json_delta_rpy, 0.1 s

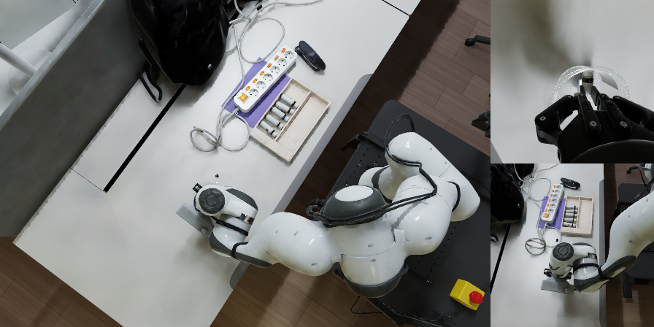R 481 362 33, 15 0 -99, 98 -9 15, 19. Camera 329 346 1231, 9 -14 -99, -83 -56 0

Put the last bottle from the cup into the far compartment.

{}
